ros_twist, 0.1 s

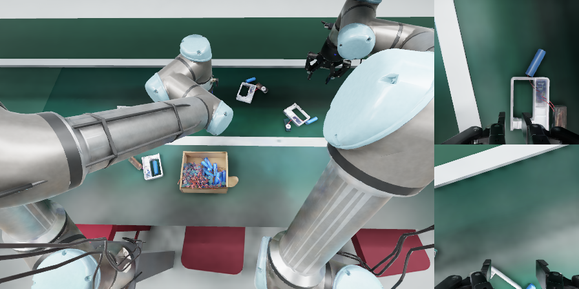R 663 -355 117, 0 0 -100, -29 -96 0, 60. L 525 61 61, 0 0 -100, 98 -19 0, 24. Camera 79 -25 766, 42 4 -91, 5 -100 -2

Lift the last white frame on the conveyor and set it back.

right_twist: {linear: {x: 0.000, y: 0.000, z: 0.000}, angular: {x: 0.00, y: 0.00, z: 0.00}}
right_gripper: {position: 0.060}
left_twist: {linear: {x: 0.007, y: 0.021, z: -0.110}, angular: {x: 0.00, y: 0.00, z: -0.06}}
left_gripper: {position: 0.024}
